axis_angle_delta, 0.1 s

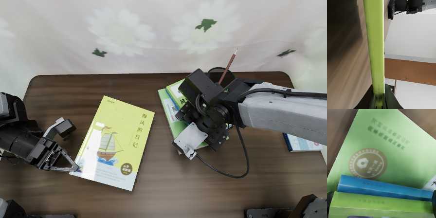R 254 -111 41, 16 9 -98, 65 74 18, 98. L 143 222 81, -38 -89 -26, -8 -24 97, 8. Camera 55 -2 566, 46 -2 -89, -3 -100 1

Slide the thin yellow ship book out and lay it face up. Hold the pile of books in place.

right position: -0.8 0.2 1.3; rotation: -0.34 0.68 0.65 1.6
left position: 1.8 -0.3 -0.8; rotation: 0.19 0.06 0.98 10.5; gripper: 0.0
